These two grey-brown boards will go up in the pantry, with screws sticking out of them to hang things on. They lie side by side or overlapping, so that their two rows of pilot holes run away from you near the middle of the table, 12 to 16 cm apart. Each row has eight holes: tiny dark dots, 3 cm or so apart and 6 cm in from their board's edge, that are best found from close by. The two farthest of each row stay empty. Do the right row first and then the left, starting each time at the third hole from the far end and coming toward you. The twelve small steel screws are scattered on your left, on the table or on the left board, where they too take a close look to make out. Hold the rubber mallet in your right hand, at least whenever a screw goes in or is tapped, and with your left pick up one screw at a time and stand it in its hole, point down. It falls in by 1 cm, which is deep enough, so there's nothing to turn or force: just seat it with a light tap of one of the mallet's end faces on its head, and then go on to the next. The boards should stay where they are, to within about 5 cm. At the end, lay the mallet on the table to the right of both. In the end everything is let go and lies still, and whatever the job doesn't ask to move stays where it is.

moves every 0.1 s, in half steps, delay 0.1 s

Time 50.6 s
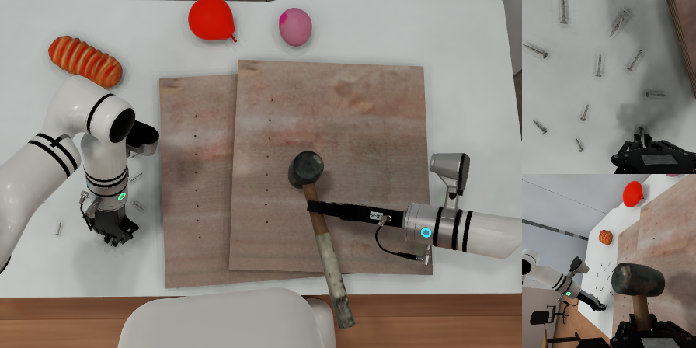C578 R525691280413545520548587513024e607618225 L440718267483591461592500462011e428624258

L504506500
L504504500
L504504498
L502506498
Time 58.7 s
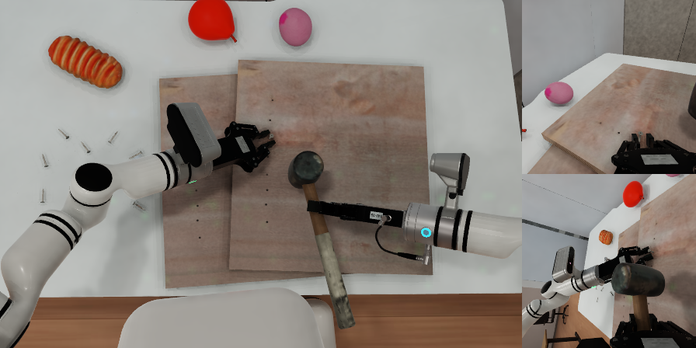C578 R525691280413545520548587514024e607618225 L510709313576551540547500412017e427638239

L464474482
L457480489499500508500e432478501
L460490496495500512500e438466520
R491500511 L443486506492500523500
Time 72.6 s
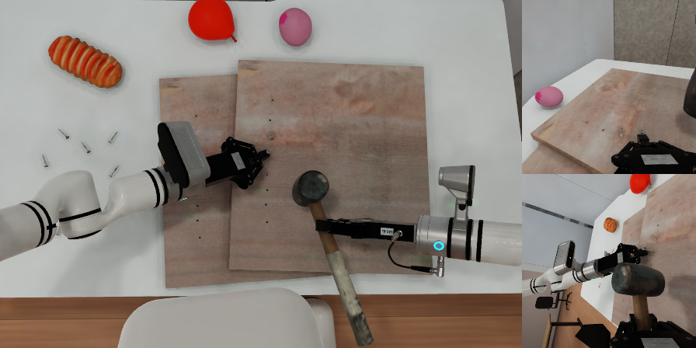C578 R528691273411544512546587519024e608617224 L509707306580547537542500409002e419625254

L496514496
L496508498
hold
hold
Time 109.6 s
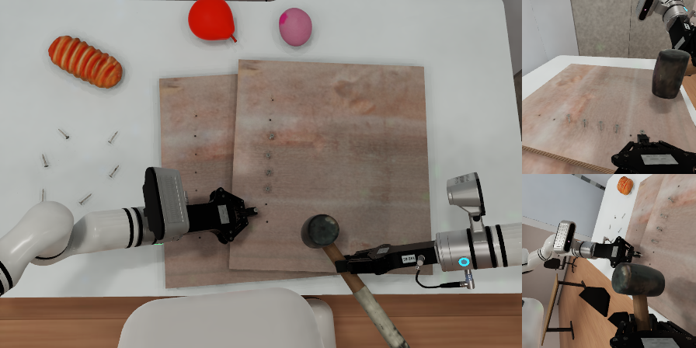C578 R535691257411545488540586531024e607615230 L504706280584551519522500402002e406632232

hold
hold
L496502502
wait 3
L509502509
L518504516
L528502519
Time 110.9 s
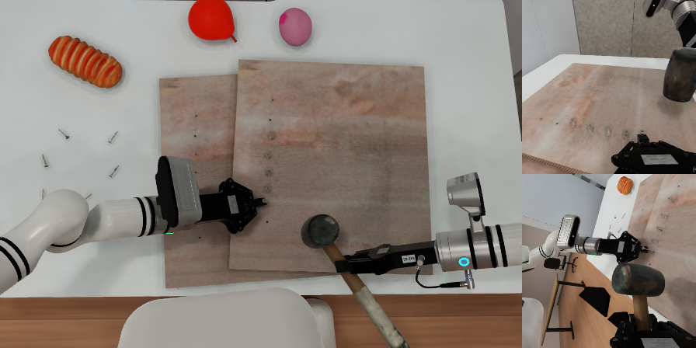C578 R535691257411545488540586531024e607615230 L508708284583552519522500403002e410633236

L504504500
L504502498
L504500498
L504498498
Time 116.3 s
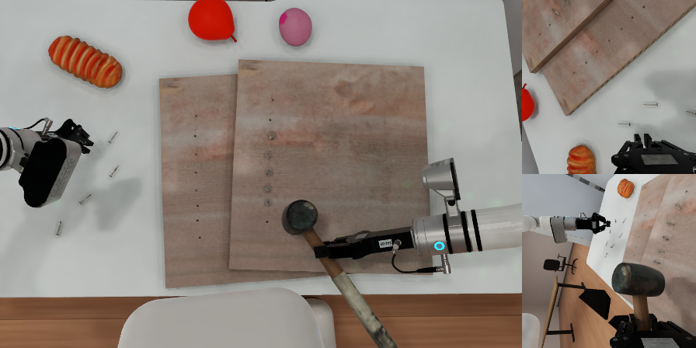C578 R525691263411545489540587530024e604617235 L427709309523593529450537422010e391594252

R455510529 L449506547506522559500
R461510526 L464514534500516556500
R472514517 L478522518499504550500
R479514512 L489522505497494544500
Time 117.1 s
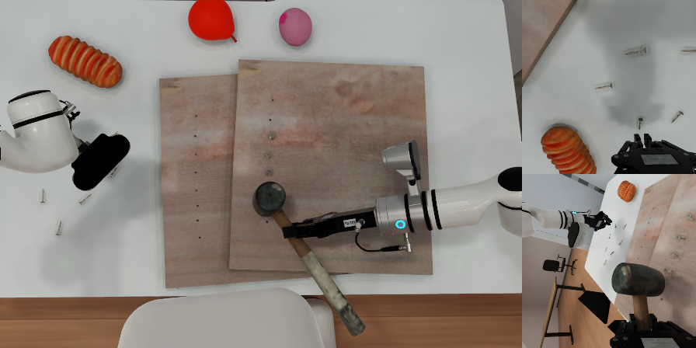C578 R515695270411545489540586531024e597622241 L413713318469590530433501426010e414599268

L499504494
hold
hold
R500506500502502498490
R502510500
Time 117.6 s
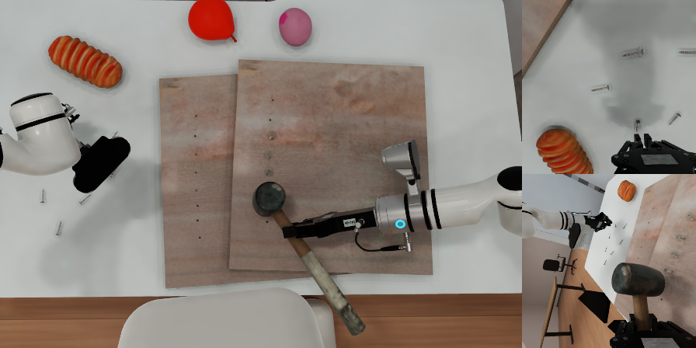C578 R515696270411545489540586531024e597622242 L413714317468590529433500426010e413600267

R506514499500502496490
R504516500
R504514500500500496490
R500500500500500500490
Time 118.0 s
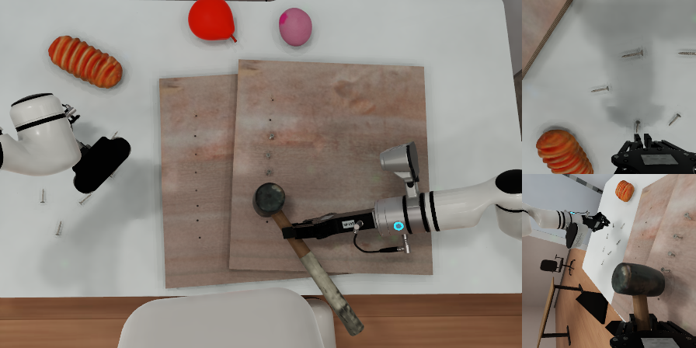C578 R515697270412546489541586531024e597622241 L413714317468590529433500426010e413600267

R500500500
hold
hold
R502490500500500502490
R504478500499500506490
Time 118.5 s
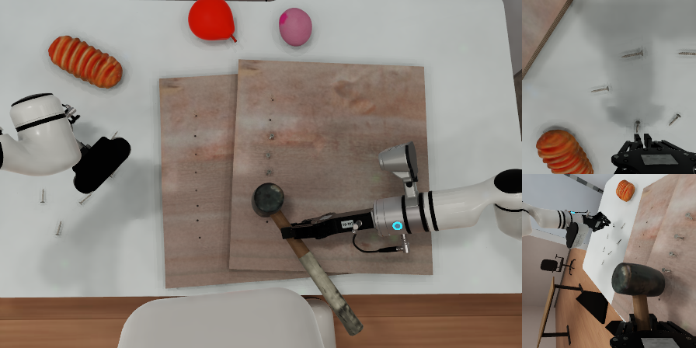C578 R515697270412546489541586532024e597622241 L413714317468590529433500426010e413600267

R504482502
R504496502
hold
hold
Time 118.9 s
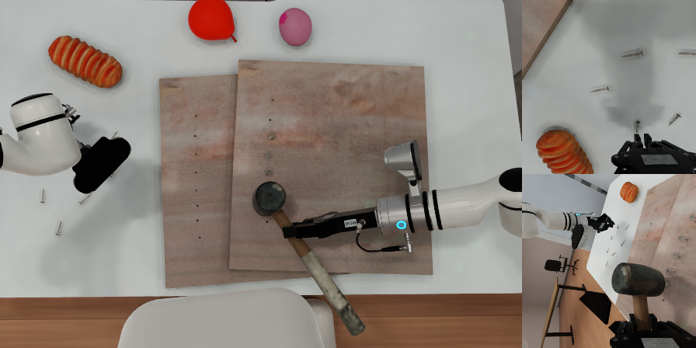C578 R515695270411544489538587532024e597622241 L413714317468590529433500426010e414601267

hold
R506490497 L500508502
R509482493500498500490 L500518504500498500500
R531482477500496498490 L500524502
R551484459 L502524498e500538484
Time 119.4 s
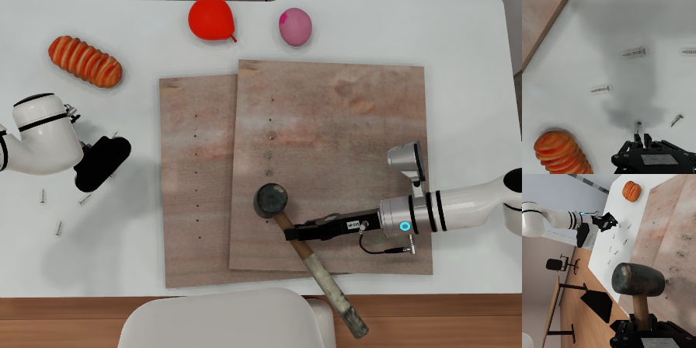C578 R516692269411543488538587532024e599620239 L413716318468590529434500425010e414603267

R575492438498496498490 L502520498e494540479
R588500425 L495520491
R580504432498498498490 L497514492
R569506441496498498490 L502508496
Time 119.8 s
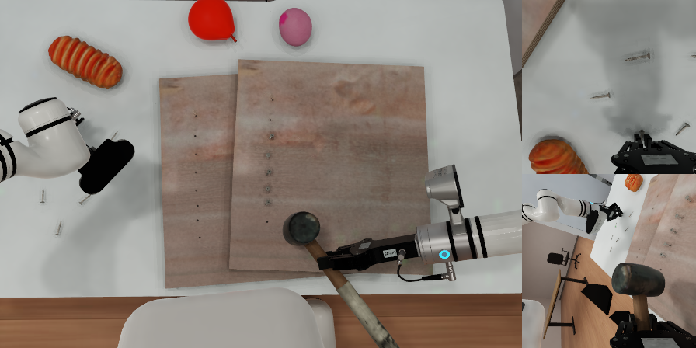C578 R530690257411544485537587534024e606616232 L413719318468590529434500425010e414608264

R538504468 L500506496498498500491e496522485
R515502488 L500506496498498500492e494524483
L495506491
L497506494
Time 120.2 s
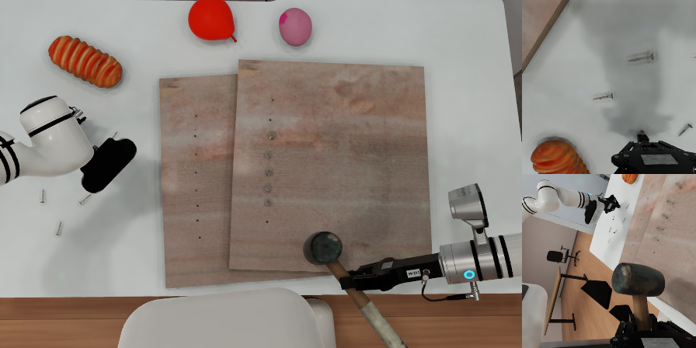C578 R536691251412544484537587533024e608615229 L414719318468590529434500425002e414611262

L499506494
L499506494
L499506492
L499504492
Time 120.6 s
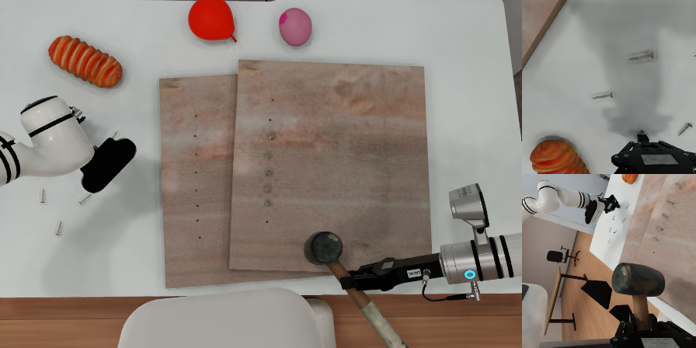C578 R537691251412544484537587533024e608615229 L413719318468590529434500425002e414611262

L499504492
L499506492
L499496494
L499488494
L498484498500500498500
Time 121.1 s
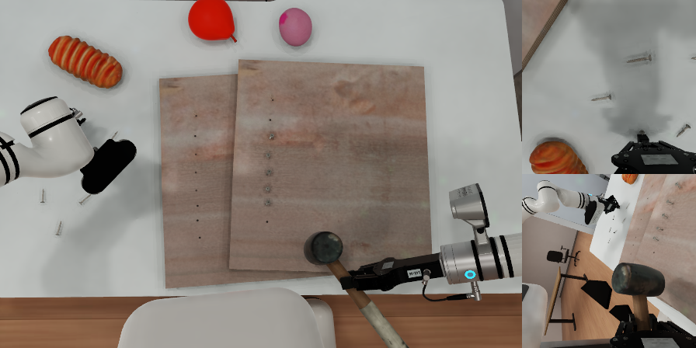C578 R537691251412544484537587533024e608615229 L414719317468591528434500425002e413611262

L496484502
L500478498501502486500
L506472497501506472500
L513462489502504460500
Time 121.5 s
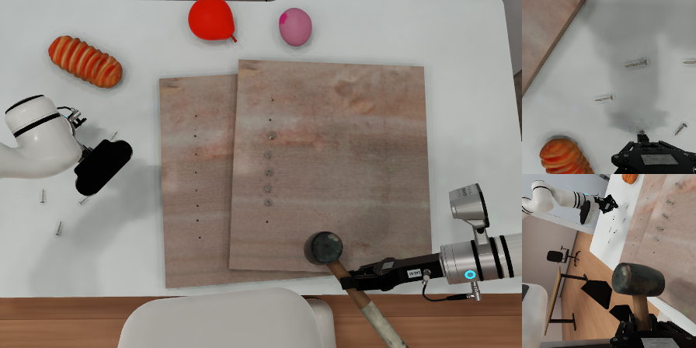C578 R537691251412544484537587533024e608615229 L416716317476593529431505427002e407607260

L524458480503500454499
L544460468502492448499
L555462460500482446500e435492429
L574470449496480443500e451508428
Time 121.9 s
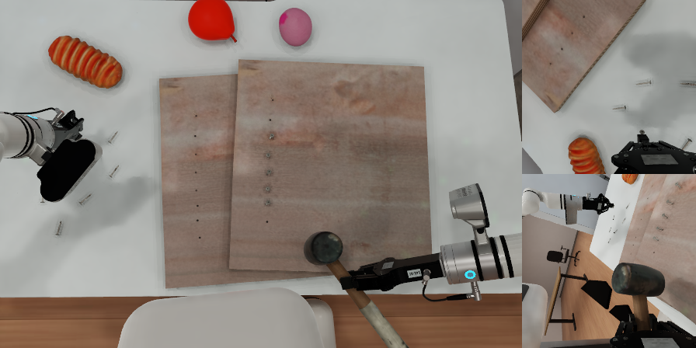C578 R537691251412544484537587533024e608615229 L426707312510595530438530428002e392601250

L583478440492480443500
L595482436488480442500
L605484437486480442500
L616492432480482442499
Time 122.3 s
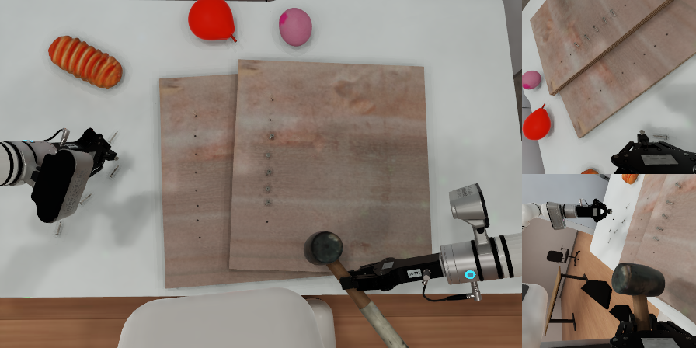C578 R537691251412544484537587533024e608615229 L446702301544585529463546420002e386606237

L620494430478484441499
L622498430474486441499
L622500430472488443500
L619502436471488453500e545560479
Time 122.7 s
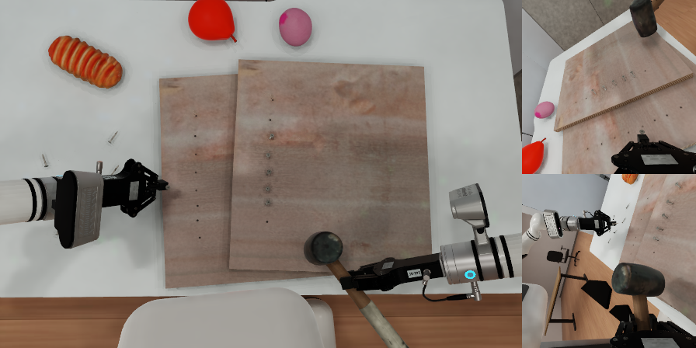C578 R537691251412544484537587533024e608615229 L469700288572565523489544411002e390619227

L615504440470486463500e541544488
L601508454470484479500
L593512462469482489500
L577512472475482493500
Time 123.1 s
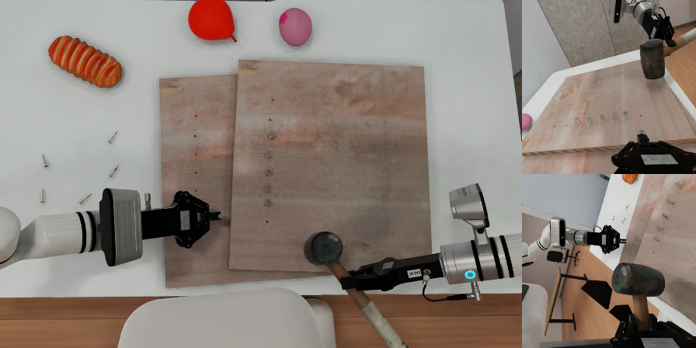C578 R537691251412544484537587533024e608615229 L491702276583552519507523403002e398628224

L563516478475482493500
L541516488477484493500
L529514495479486494500
L514510499486492497500e509502513
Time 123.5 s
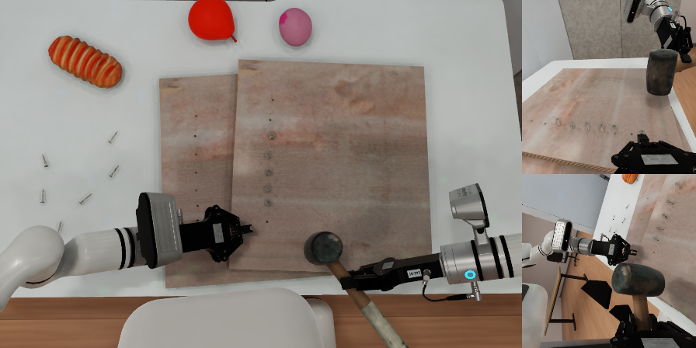C578 R537691251412544484537587533024e608615229 L503705272584552519520504402002e402632225

L508506501494496499500e503498512
L500504504
L498502502
hold
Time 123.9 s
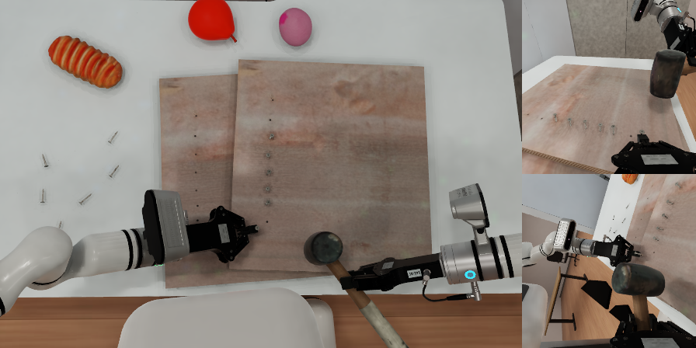C578 R537691251412544484537587533024e608615229 L504706272584551519522500403002e403632226

hold
L496502502
hold
hold
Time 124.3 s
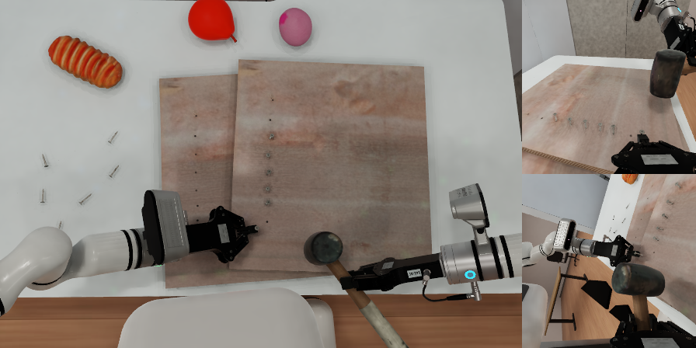C578 R537691251412544484537587533024e608615229 L504706272583552519522500403002e403632226

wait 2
L509504509
L518506516
L528502519
L528500519
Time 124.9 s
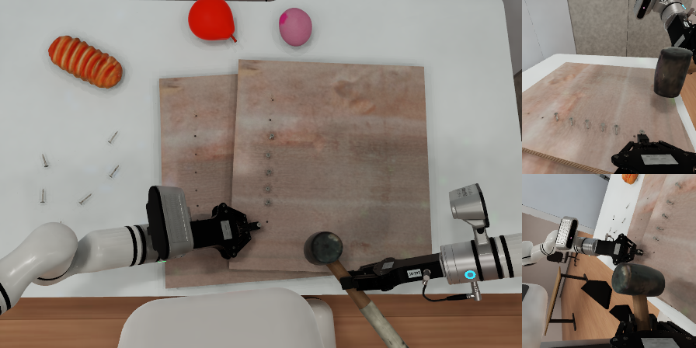C578 R537691251412544484537587533024e608615229 L506707274583552519523500403002e405633228

L519500512
L510502505
L504504500
L502504498
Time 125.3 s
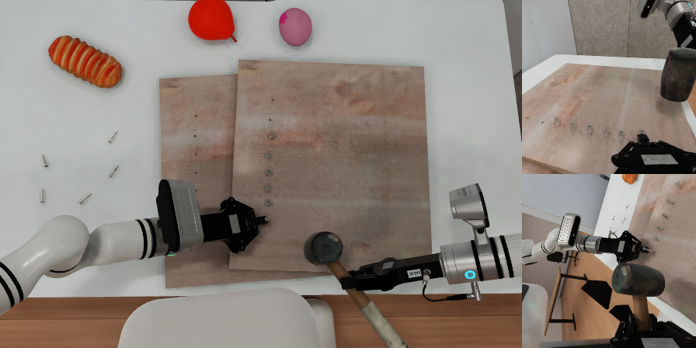C578 R537691251412544484537587533024e608615229 L508708276583552519523500403002e407634230

hold
hold
hold
hold
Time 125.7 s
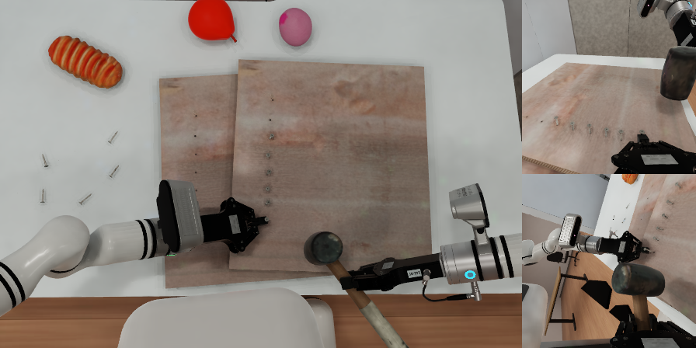C578 R537691251412544484537587533024e608615229 L508708276583552519523500403002e408634230

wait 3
L502502500
L500504500
L500506500
L500506500
L502506500
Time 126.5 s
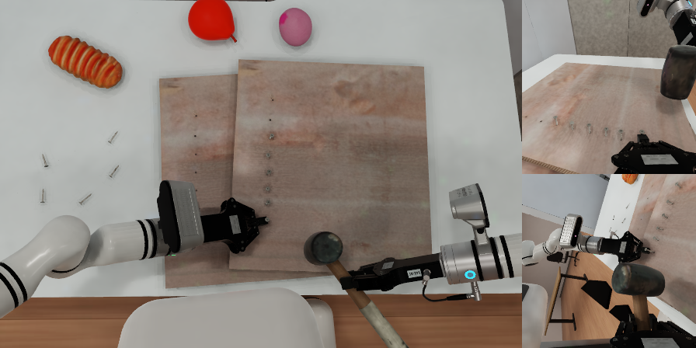C578 R537691251412544484537587533024e608615229 L509709276583552519523500403002e409635230

L500508500
L500506500
hold
hold
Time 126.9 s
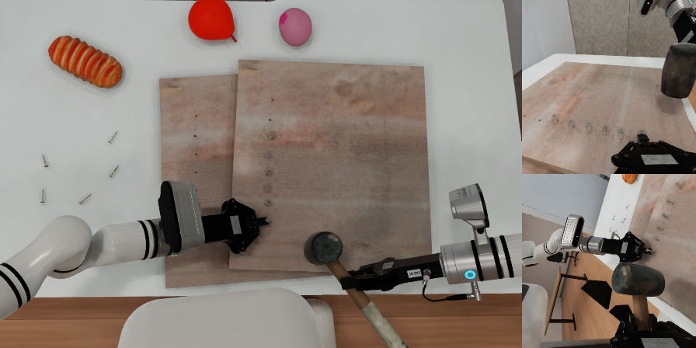C578 R537691251412544484537587533024e608615229 L509710276583552519523500403002e409635229

hold
L498500500500500500517
L498498500500500500517
L492498499500500500513
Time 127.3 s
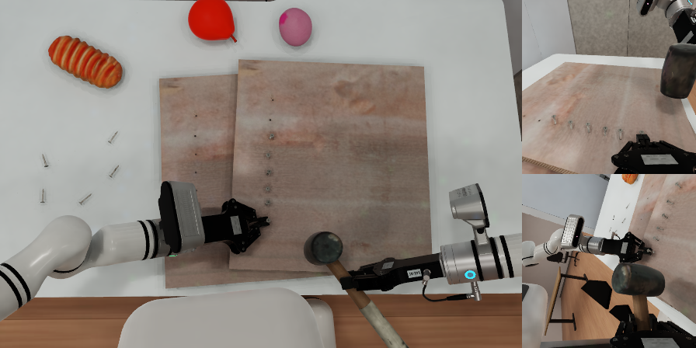C578 R537691251412544484537587533024e608615229 L509710276584551519522500403010e409635229

L486498499
L470486495
L459474492
L464480496504502502500
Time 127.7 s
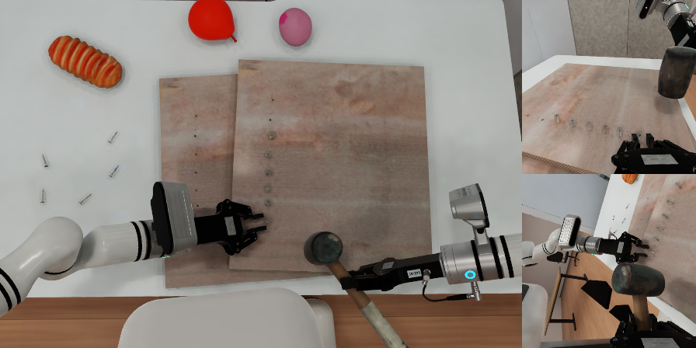C578 R537691251412544484537587533024e608615229 L506707275584551519522500403017e407634228

L476490503508504503500
L471488511533522508500
L456484515557536514500
L433488523571544518500
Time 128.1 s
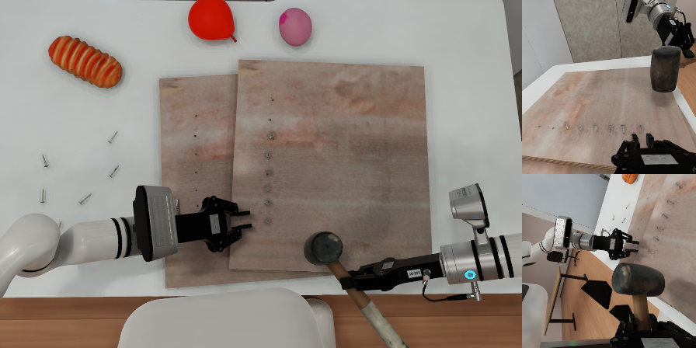C578 R537691251412544484537587533024e608615229 L499704276584551519511519402017e402631227

L419488528577548518500
L404494532576546526500e467470505
L400496534577546534500e459462506
R485500508 L393500543576546546500
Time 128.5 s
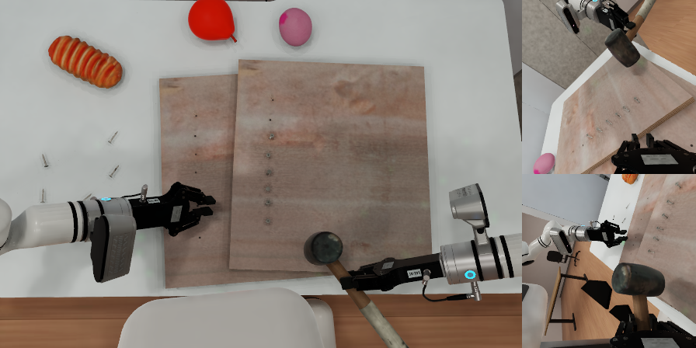C578 R537691251412544484537587533024e608615229 L483702283582554520472567431017e397627226

R472500515 L393506541575546554500
R451502529 L393508543572550558493
R438504538 L391512543568552561493e462442516
R436504537 L401516540562558563495e469440529
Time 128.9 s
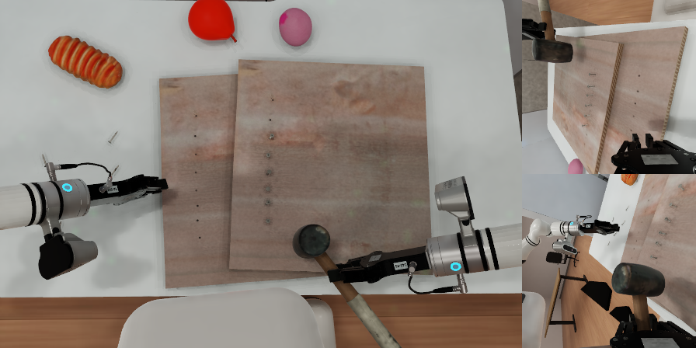C578 R530691255412544484538587532024e607616231 L462704291566570527430570489013e389618227

R440506532 L407516540558562564500
R451510525 L424520538548558563500
R457510524 L437524529540554563500
R470514519 L459518526525534551500
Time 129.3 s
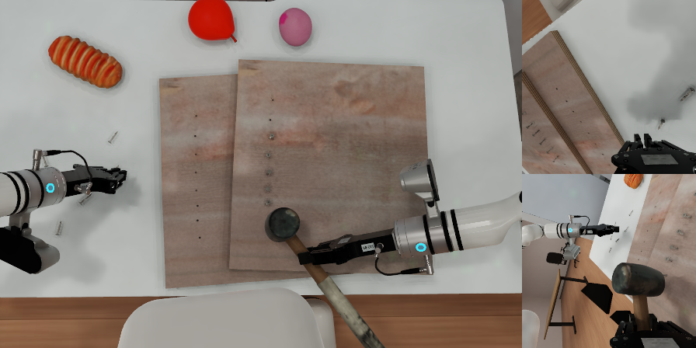C578 R520693260412544484538587532024e602619236 L444710296542585532413527542010e385609232

R476514514 L476518522512510541500
R487512507 L495516510505502527500
R492510503 L506510501503500512500
R496504502 L502506496
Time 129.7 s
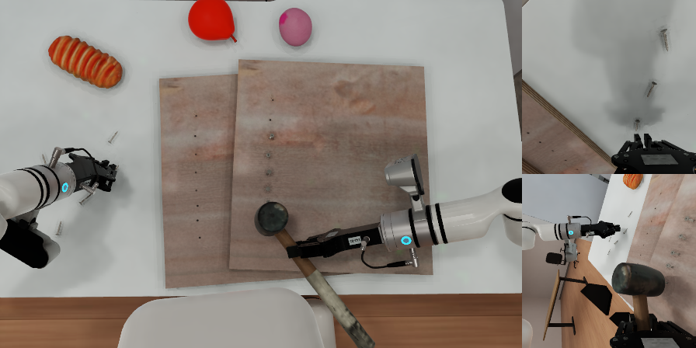C578 R517695263412544484538587532024e599621239 L439713300522590537413501550010e388611236

hold
hold
hold
R500506502502500498490
R500510502
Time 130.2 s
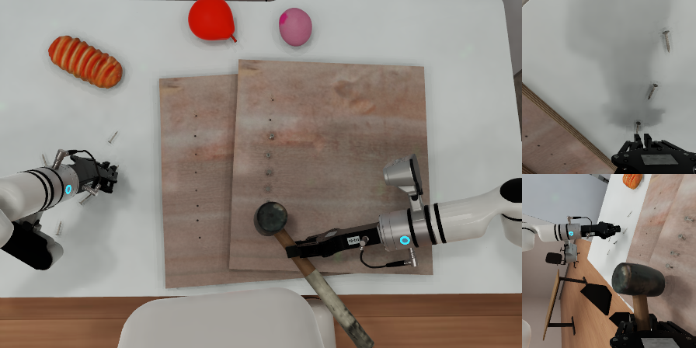C578 R516696263412544484538587533024e599622239 L439714300521590537413500549010e389612236

R502514502502502496490
R502514500
R504514498500502496490
R506516501
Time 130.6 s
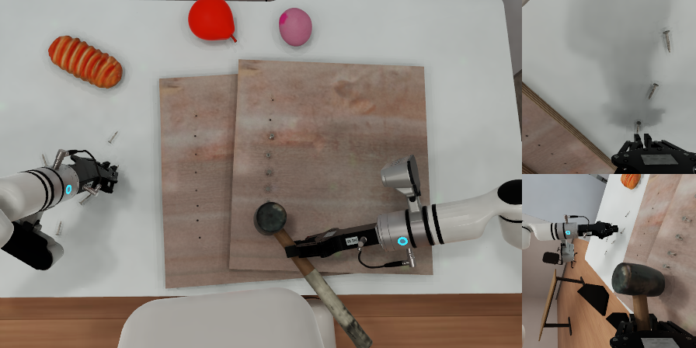C578 R516697263412546485539586534024e599622239 L439714300521590537413500549010e389612236

R500500500500500500490
hold
hold
hold
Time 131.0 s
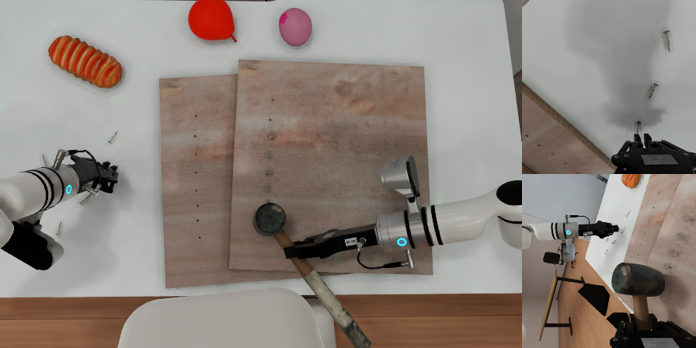C578 R516697263412545485539586534024e599622239 L439714300521590537413500549010e389612236

R502490502500500502490
R504480502499500506490
R502482502
R502494502
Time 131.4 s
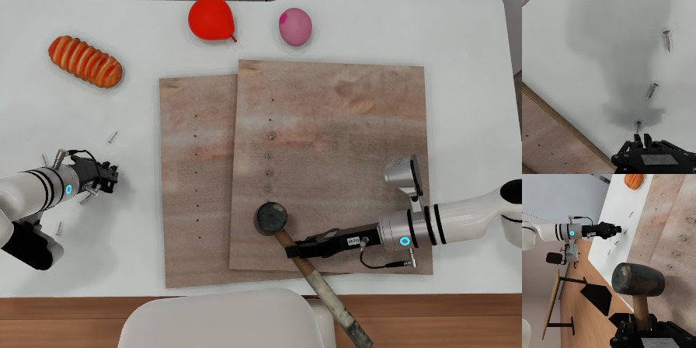C578 R516695263411544484537587534024e599622238 L439714300521590537413500549010e389612236

hold
hold
R496492504500508500490 L502508502
R491488507500514500490 L502518504500502500500
R474490515500522498490 L502522502
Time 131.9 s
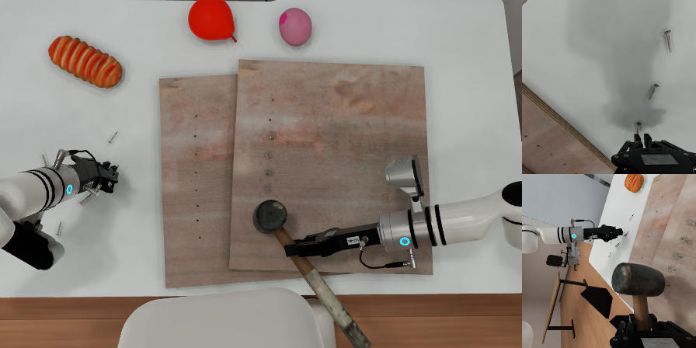C578 R515694263411543487538587532024e600621237 L439715300521590537413500549010e389613236

R457494526500526498490 L504522502
R436498533500526500490 L504518500
R423510540500526500490 L502516498
R424510536502522500490 L500510498
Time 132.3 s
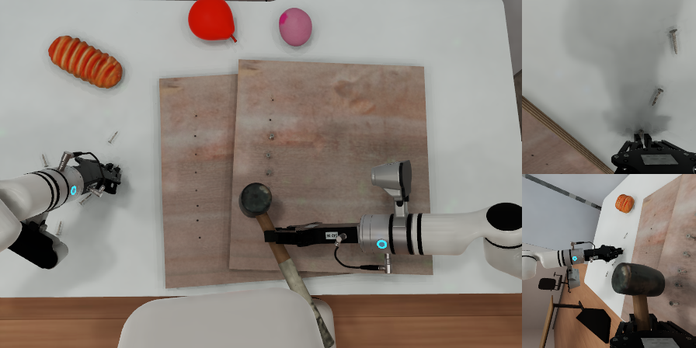C578 R506693270411545503544586525024e602622231 L439719300522590537413500550010e391615236

R433512529500518502490 L498508498
R462508516500510502490 L498506496500502502491
R483502504 L496508496498502502491
L496506498
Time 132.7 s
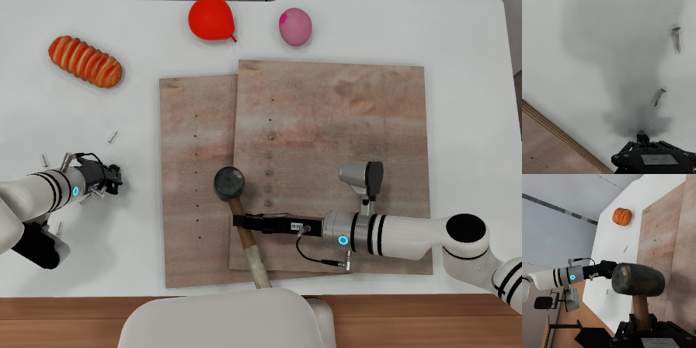C578 R495695275411544512546587520024e597627231 L440720300522590537414500551002e391616236

L496504498
L494504495
L494504495
L494504495
L496504496
L496504496
L494504495
L496496496
L496486496
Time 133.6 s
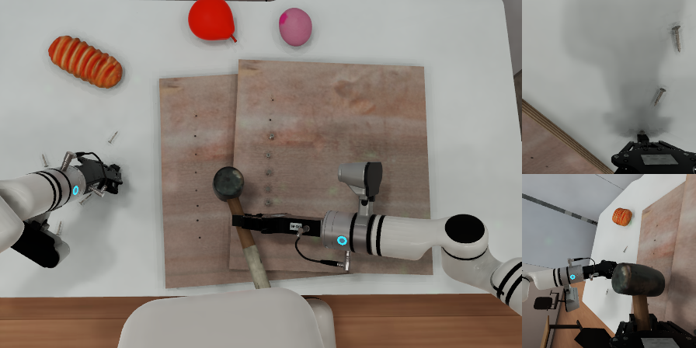C578 R495695275411544513546587520024e597627231 L439720300522590537414500551002e391615237

L498478500500494496500
L500474504501490492500
L506462501493462473500
L514448503487436454500
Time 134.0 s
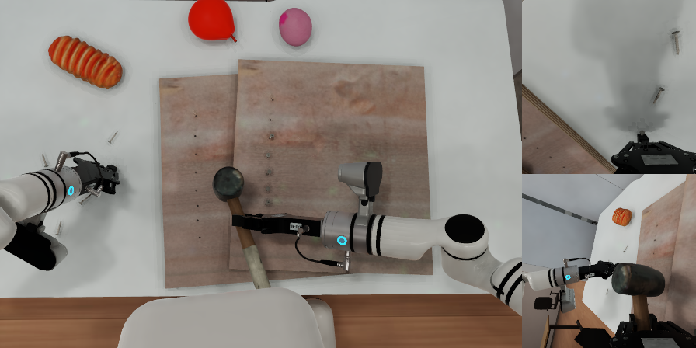C578 R495695275411544513546587520024e597627230 L440715300524590537410506544002e389614234

L524448501478422443500
L530452497473418437500
L545460497469418434500e508534445
L553470496465420432500e520546446
